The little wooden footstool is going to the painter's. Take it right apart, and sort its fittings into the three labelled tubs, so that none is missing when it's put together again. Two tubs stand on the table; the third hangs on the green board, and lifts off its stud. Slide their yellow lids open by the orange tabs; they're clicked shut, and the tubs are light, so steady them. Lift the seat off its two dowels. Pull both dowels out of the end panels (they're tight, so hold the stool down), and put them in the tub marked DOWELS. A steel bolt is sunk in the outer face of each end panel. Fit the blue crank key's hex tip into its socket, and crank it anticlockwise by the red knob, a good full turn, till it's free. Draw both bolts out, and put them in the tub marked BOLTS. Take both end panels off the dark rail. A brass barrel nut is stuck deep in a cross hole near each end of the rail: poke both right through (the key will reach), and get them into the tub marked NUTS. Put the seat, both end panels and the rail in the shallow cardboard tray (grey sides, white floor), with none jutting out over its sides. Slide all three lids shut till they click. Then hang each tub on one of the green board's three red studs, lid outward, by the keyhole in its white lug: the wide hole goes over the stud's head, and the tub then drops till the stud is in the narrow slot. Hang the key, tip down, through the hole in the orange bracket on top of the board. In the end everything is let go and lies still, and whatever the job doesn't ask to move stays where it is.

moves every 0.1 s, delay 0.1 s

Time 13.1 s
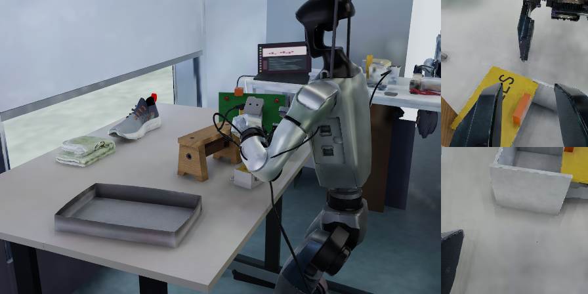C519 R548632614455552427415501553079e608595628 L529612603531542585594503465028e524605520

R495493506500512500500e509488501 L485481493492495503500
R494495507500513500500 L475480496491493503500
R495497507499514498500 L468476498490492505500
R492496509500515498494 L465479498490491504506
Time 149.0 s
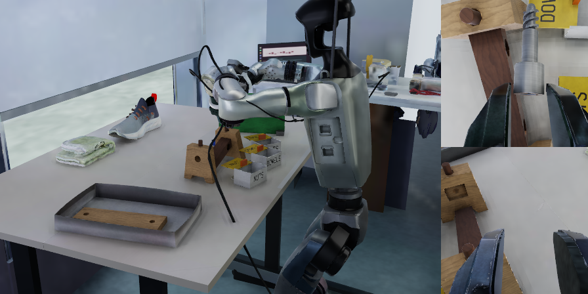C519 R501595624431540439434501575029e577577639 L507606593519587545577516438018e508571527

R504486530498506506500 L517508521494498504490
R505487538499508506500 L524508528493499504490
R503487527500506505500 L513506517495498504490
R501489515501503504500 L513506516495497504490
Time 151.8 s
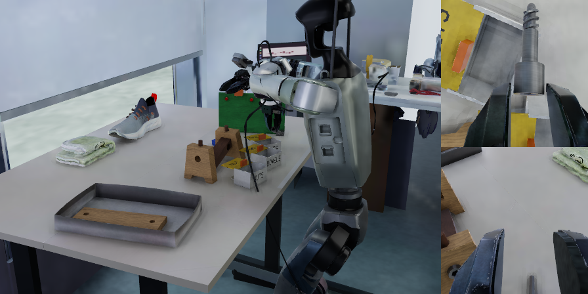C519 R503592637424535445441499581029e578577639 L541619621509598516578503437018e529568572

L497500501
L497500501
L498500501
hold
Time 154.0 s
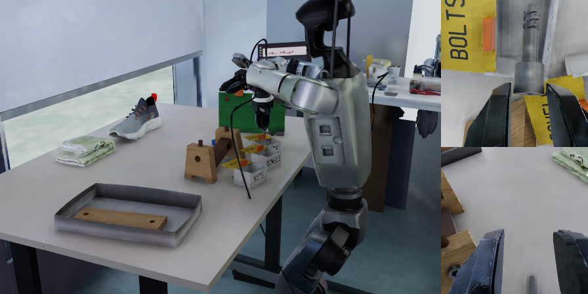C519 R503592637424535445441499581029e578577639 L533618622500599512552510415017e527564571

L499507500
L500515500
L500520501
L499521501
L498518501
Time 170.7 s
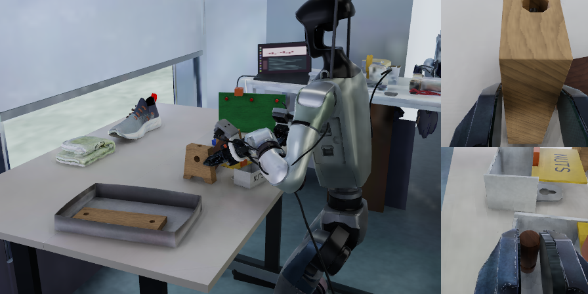C519 R537626594450529419415498552011e601593632 L489624570423549540547502588028e537609509

R499499499499500501509
R499499499499500501506
hold
hold
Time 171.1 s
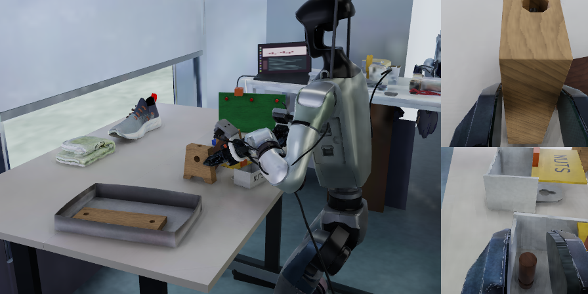C519 R537626594450529418415498552021e601594632 L489624570423549540547502588028e537609509

hold
R500495499
R500490499
R500478499
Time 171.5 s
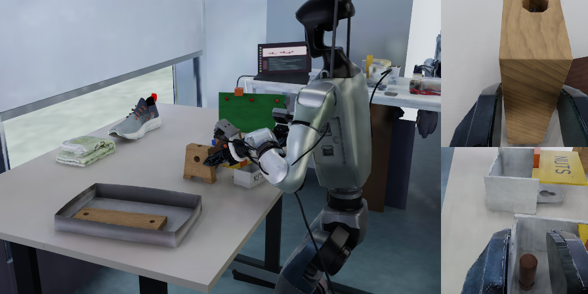C519 R537626594450528418414498552021e601594632 L489624570423549540547502588028e537609509

R499469501
R497465501500495498500
R496466500501489497500
R486472508507489495520
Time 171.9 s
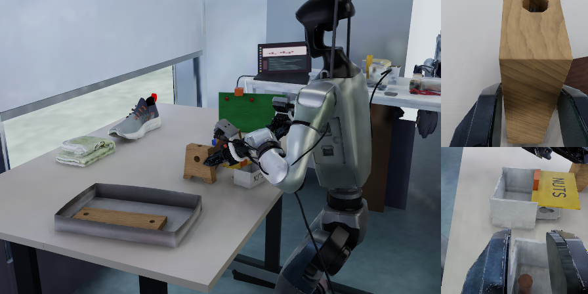C519 R536616594454531417412497548021e601587635 L489624570423549540547502588028e537609509

R479480516512493492520
R473489524516499490531
R472497528517503488521
R472502530518505488529
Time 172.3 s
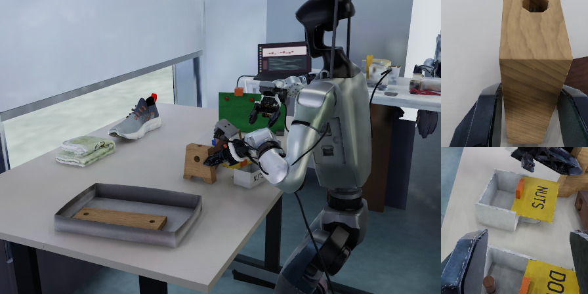C519 R528608599465546419408496538054e591581639 L489624570423549540547502588028e537609509

R472504531520506489520
R483505523514506492510
R485505520512505493510
R484504519512504494509
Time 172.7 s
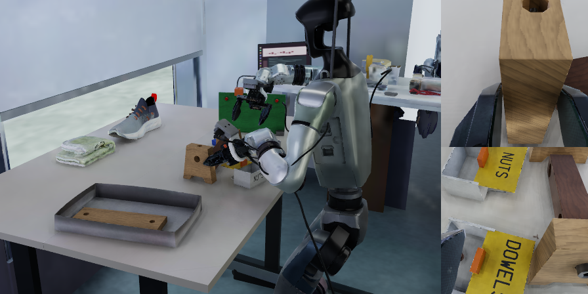C519 R521609607468565431409499541079e581578639 L489624570423549540547502588028e537609509

R480501520513503495505
R488502515509503496500
R490503511507503496500
R489502508506502497500
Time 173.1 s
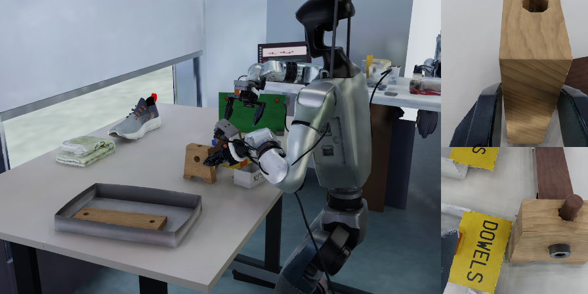C519 R516610611471574439409499542086e575576638 L489624570423549540547502588028e537609509

R487500508506502497500
R489500508506502498500
R490500508506502498500
R490499507505501498500
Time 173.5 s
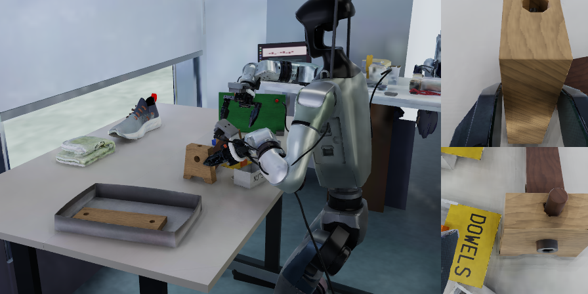C519 R513612613475579445410501543086e570575637 L489624570423549540547502588028e537609509

R490499507505501498500
R491498506505501499500
R494497505503501501500
R495496503
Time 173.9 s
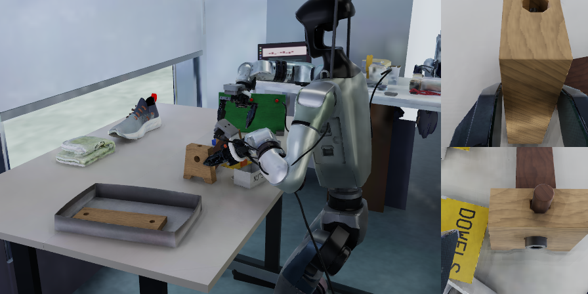C519 R511613614478583449410502543086e567575636 L489624570423549540547502588028e537609509

R496495502
R496495503
R496495502
R496495502
R497495502
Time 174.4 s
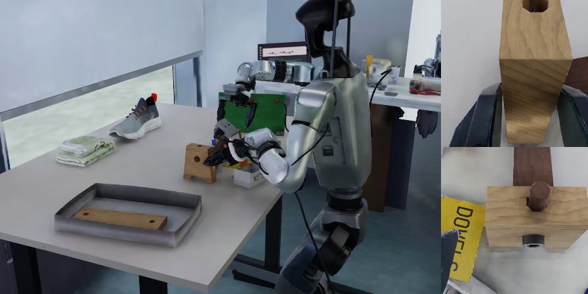C519 R511613615478583449410502543086e567575636 L489624570423549540547502588028e537609509

R498496501
R498497501
R499498501
hold
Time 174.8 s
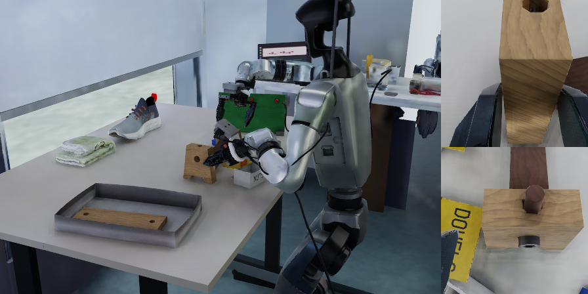C519 R510612615477583449410501543086e566574636 L489624570423549540547502588028e537609509

hold
hold
R498509495500500499500
R495517490
R494524488500501498500
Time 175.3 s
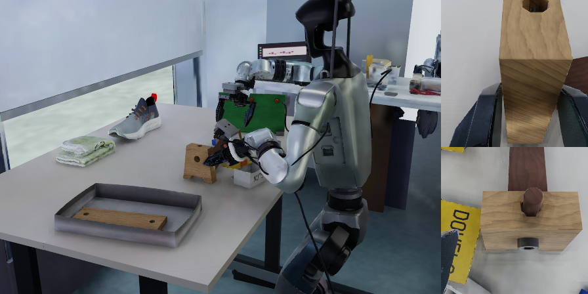C519 R509613614476583449410501543086e566575635 L489624570423549540547502588028e537609509

R495527489501501497500
R496522493
R498517496
R499514497
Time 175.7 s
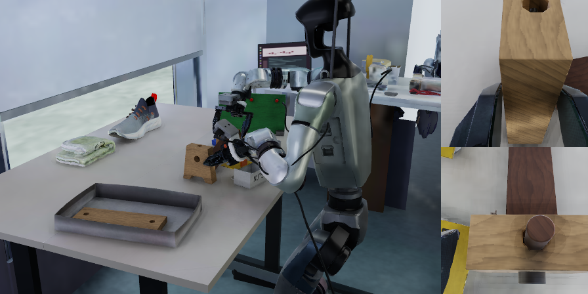C519 R507620610478584450410502544086e563578633 L489624570423549540547502588028e537609509

R500514496
R500510497
R501506498
R501504499500500499460
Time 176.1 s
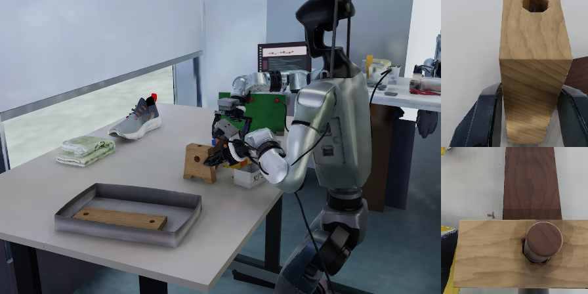C519 R507623609478584450410502544086e562580632 L489624570423549540547502588028e537609509

R501504498500500499460
R502504498500500499460
R502503498500499499460
R502503498499499499460
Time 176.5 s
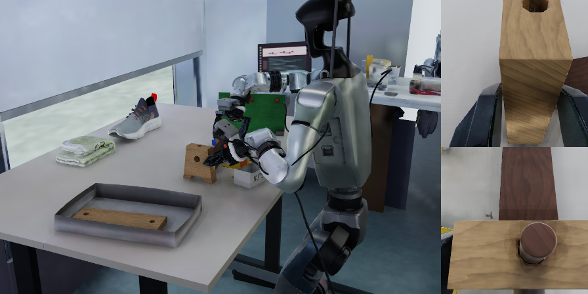C519 R507623609477584451410502545077e562580632 L489624570423549540547502588028e537609509

R502503498 L499499497
R501503499 L497499494
R502503499 L495498491
R502503499 L494498490
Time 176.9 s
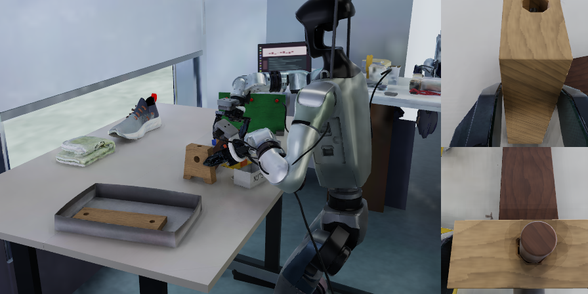C519 R507623609477584450410502544077e562580632 L489624570423550541548502588028e537609508

R502503499 L494497489
R502503500 L494496489
R502503500 L491489485
R502503500 L488483481
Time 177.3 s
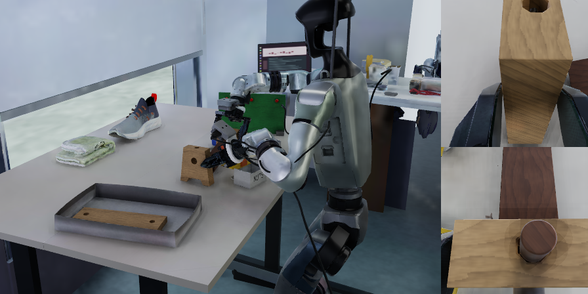C519 R506623609477583450410501544077e562580632 L487624565423550540548503588028e537606504

R502503500 L484477476501498501490
R502503500 L481475473502495501490
R502503500 L480475473502494501490
R502502500 L475478474502494500490e495475486
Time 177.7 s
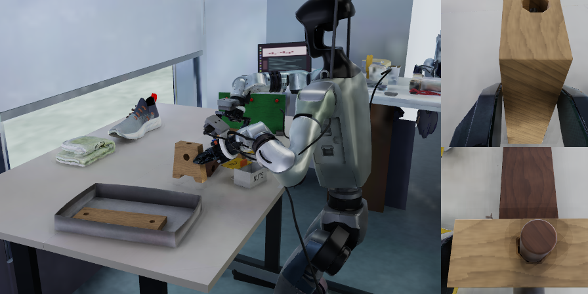C519 R506623609477583450410501544077e562580632 L482617557422550537545503589028e536599498

R502502500 L469480474502494501490e493476489
R502502500 L465483472502493501490
R502503500 L475488481502494501490
R501502500 L473489481501494501490
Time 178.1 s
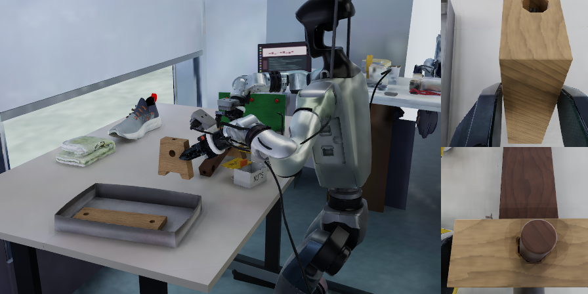C519 R506623609477583450410501544077e562580632 L473612549420550534540503591028e534592494

R501502500 L468490480501494501490
R502502501 L461489474500493501490
R502502501 L472491480500494501490
R502502501 L471492479500494501490
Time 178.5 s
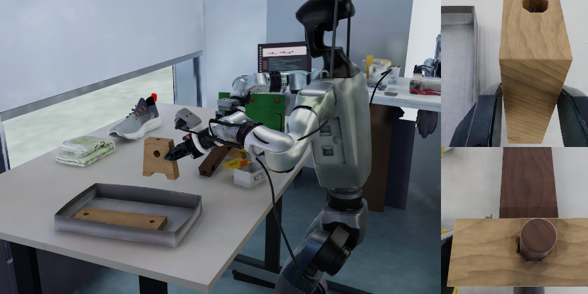C519 R506623609477583450410501544077e562580632 L464611543419551530536502593028e531589495

R502502501 L468492479501494502490
R502502501 L463492475500493502490
R502502501 L471495478499494502490
R502502501 L476497480499495502490
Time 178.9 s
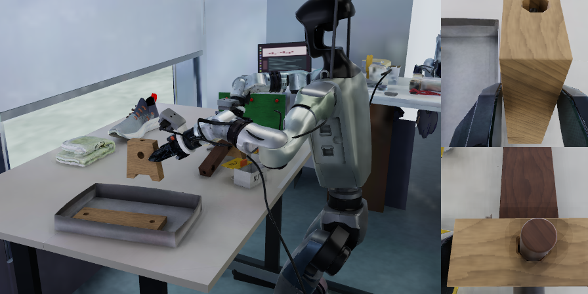C519 R506623609477583450410501544077e562580632 L454610538418551527532500595028e528588496

R502502501 L479498482499495502490
R502502501 L480497483499495503490
R502502501 L482496485500496503490
R502502501 L485496487500496503490
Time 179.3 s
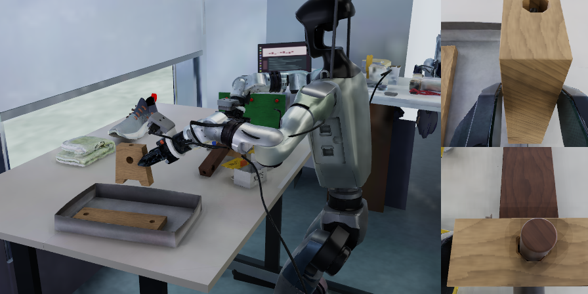C519 R506623609477583450410501544077e562580632 L449611534418552524529502596028e526587498

R502502501 L486495489500496503490
R502502501 L488494490500497503490
R502502501 L488494490500497503490
R502502501 L488493490500497503490
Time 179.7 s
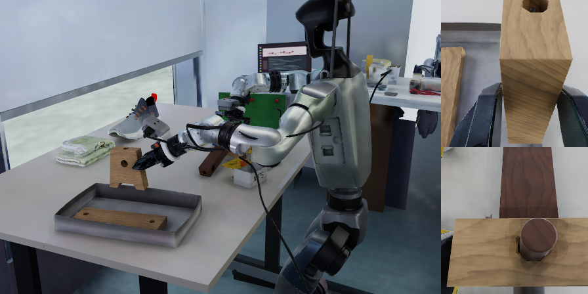C519 R506623609477583450410501544077e562580632 L446613532417552522527502596028e525588499

R502502501 L488492491500497503490
R502502501 L491493492500497503490
R502502501 L493492494501498503490
R502502501 L495492495501498503490
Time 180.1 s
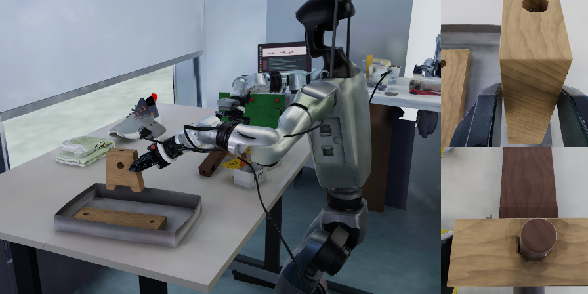C519 R506623609477583450410501544077e562580632 L444613531417552521526502596028e524588499

R502502501 L495491495501498503490
R502502501 L495491494500498503490
R502502501 L495491495500498503490
R502502501 L496492495
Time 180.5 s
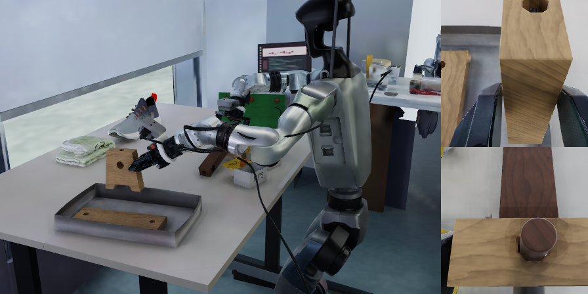C519 R506623609477583450410501544077e562580632 L444613530417551521526502597028e524588500

R502502501 L497494497
R502502501 L498496498
R502502501 L498497499
R502502501
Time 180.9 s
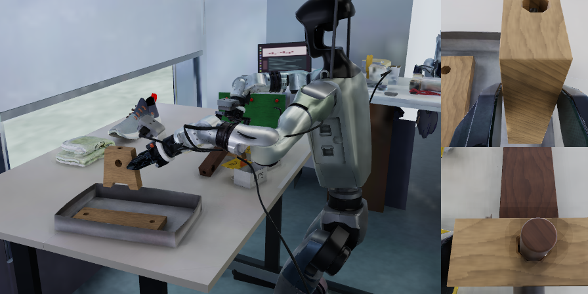C519 R506623609477583450410501544077e562580632 L443611530416550521525502597028e524588499

R502502501
R502502501
R502502501
R502502501
R502502501
R502502501 L500512500500500499490
R502502501 L499520500500500498490
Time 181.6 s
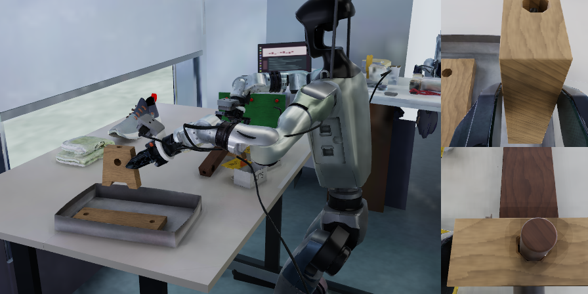C519 R506623609477583450410501544077e562580632 L443611529415549520525503597028e524588500

R502502501 L499518501
R502502501 L499517501
R502502501 L498514502
R502502501 L499514502
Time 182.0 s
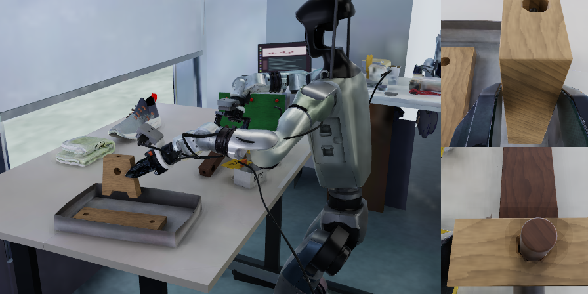C519 R506623609477583450410501544077e562580632 L442617529416551519524503597028e524590501

R502502501 L499512503
R502502501 L499508503
R502502501 L500508503
R502502501 L500507503
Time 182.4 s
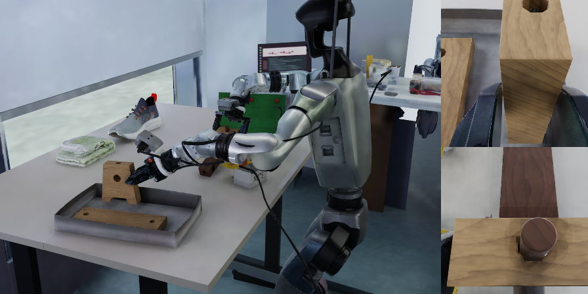C519 R506623609477583450410501544077e562580632 L442621529416551519524503597028e524592502

R502502501 L500508503
R502502501 L500509503
R502502501 L501507503
R502502501 L501504503
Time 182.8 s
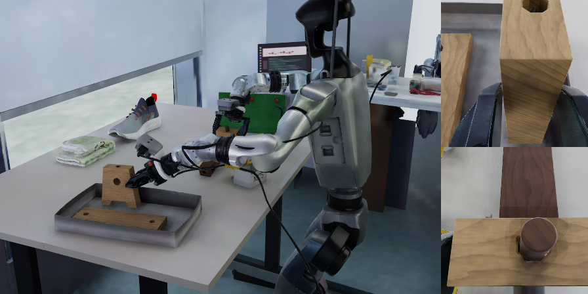C519 R506623609477583450410501544077e562580632 L442623529416551519524503597028e524593502

R502502501 L501502503501501499517
R502502501 L501502503501501499517
R502502501 L502503503501501499513
R502502501 L502504502
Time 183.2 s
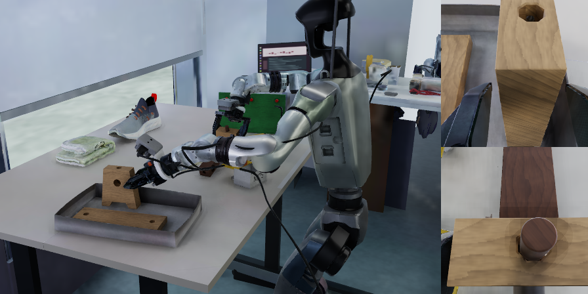C519 R506623609477583450410501544077e562580632 L441623529416550519524503597041e524593503

R502502501 L502504502
R502502501 L502503502
R502502501 L502503501
R502502501 L501503501
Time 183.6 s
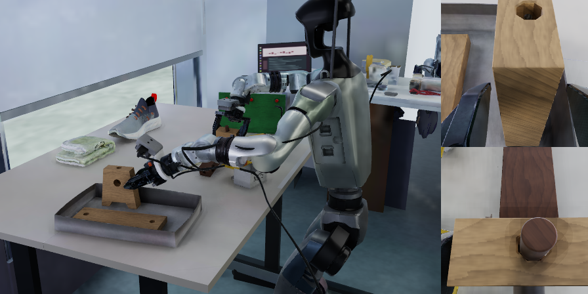C519 R506623609477583450410501544077e562580632 L442623529416550520524502597043e524593503

R502502501 L501502501
R502502501
R502502501
R502502501
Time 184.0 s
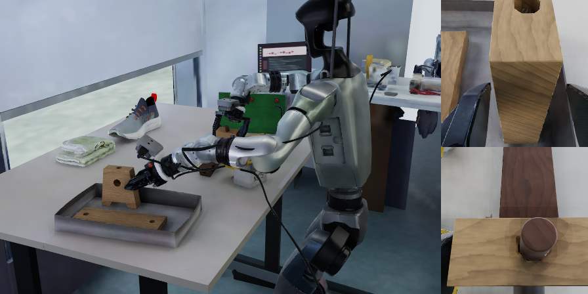C519 R506623609477583450410501544077e562580632 L442624529416551520525502597043e524593503

R502502501
R502502501
R502502501
R502502501
R502502501
R502502501
R502502501
R502502501
R502494501499498499490
R502486500497496500490
R502479500495494501490 L501496500
R500473500495493503490 L502493500
R497468498494493506490 L502491499
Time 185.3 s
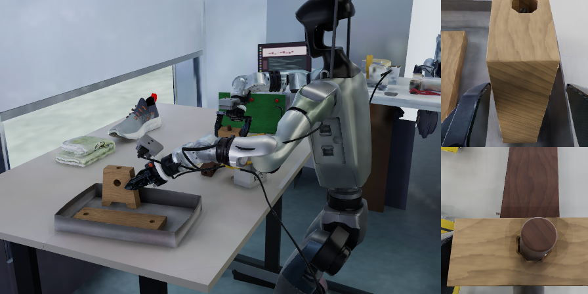C519 R509622609482583447408506540077e562580632 L442624530416551521525502597043e525593502

R496466496494492507490 L501489498
R496468496494493507490 L505478497
R496469496494493507490 L510467496
R496475497495495506490 L509471498
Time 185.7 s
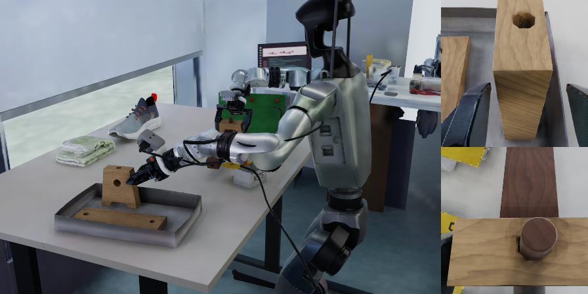C519 R509616608485579441405506532077e562578633 L444619529416551520525503597043e525591500

R496476497496495506490 L509469501502502506500
R496476496495494506490e499487501 L509464500502504512500
R496477496496495506490e499486501 L507465499502503513500
R498480495495495506490 L508461504503505516500
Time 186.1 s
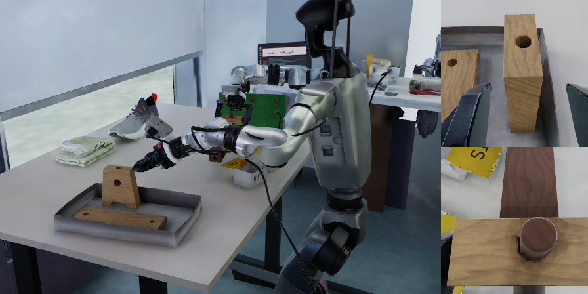C519 R509613607487577437404505527077e562577633 L447611528415548522527504596043e528587496

R500482494494494505490 L511460504502507519500
R500481492494493506490 L514461505499509522500
R500483492494493506490 L514461507498510524500
R498485494495495506490 L515469509497511524500
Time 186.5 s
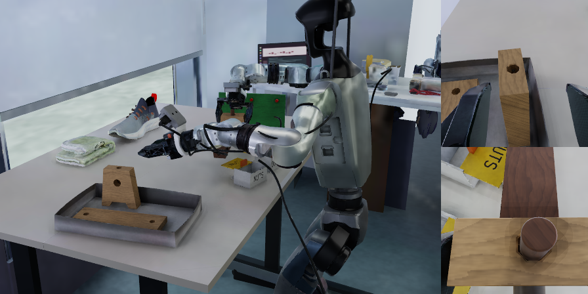C519 R511610605490573432402504519077e562575633 L453600529409529530534509594043e536586491

R497486496496497505490 L517476510495511523500
R495486498497499505490e500489501 L518484512494511522500
R496487498498499504490e500488501 L519490513492511521500
R496488499498499504490 L520498514491512520500
